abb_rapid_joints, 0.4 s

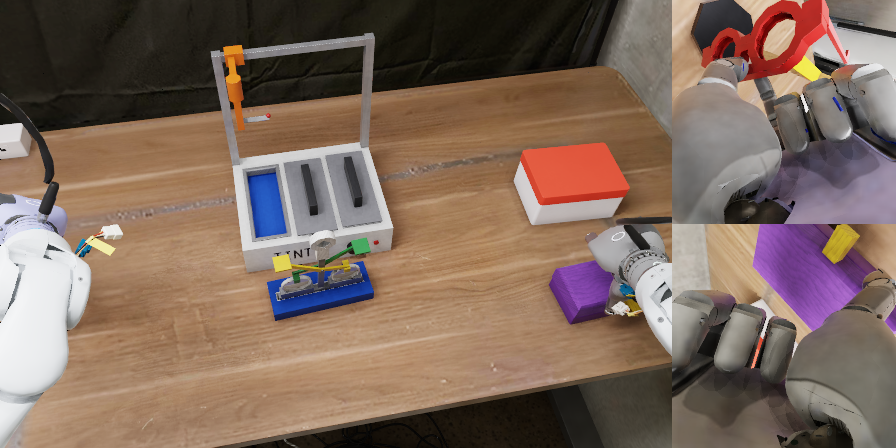R joints -83 -58 0 -124 -74 -23 43, 445 -443 70, 1 -51 -86, -95 27 -18, 92, tips -77 -107 229, -76 -217 230, -30 -142 132, -9 -145 128, 10 -152 121. L joints 44 59 21 -117 72 20 -58, 575 396 182, -2 53 -85, 95 28 15, 9, tips -51 163 211, -51 182 213, -24 158 120, -4 160 116, 15 165 107. Camera 37 98 885, 59 -13 -79, -22 -98 0
T_ROB_R: MoveAbsJ [-82.6,-57.9,0.2,-123.6,-73.6,-22.6,43.1], vmax, fine, tool0;
T_ROB_R: g_MoveTo 92.3;
T_ROB_R: Set_thumb [-76.6,-107.1,229.4];
T_ROB_R: Set_index [-75.7,-217.5,229.8];
T_ROB_R: Set_middle [-30.1,-142.0,132.0];
T_ROB_R: Set_ring [-9.4,-144.5,128.3];
T_ROB_R: Set_little [9.8,-151.6,120.6];
T_ROB_L: MoveAbsJ [43.6,59.1,20.8,-116.7,72.3,20.5,-57.6], vmax, fine, tool0;
T_ROB_L: g_MoveTo 8.8;
T_ROB_L: Set_thumb [-50.6,163.0,211.3];
T_ROB_L: Set_index [-50.6,181.6,213.4];
T_ROB_L: Set_middle [-24.5,157.6,119.8];
T_ROB_L: Set_ring [-3.6,159.6,116.1];
T_ROB_L: Set_little [15.4,165.4,107.4];

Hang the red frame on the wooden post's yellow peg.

T_ROB_R: g_MoveTo 95.0;
T_ROB_R: Set_index [-75.6,-217.3,229.9];
T_ROB_L: MoveAbsJ [42.6,58.6,21.4,-115.5,72.1,19.9,-57.2], vmax, fine, tool0;
T_ROB_L: g_MoveTo 0.0;
T_ROB_L: Set_middle [-24.5,157.7,119.7];
T_ROB_L: Set_ring [-3.6,159.7,116.0];
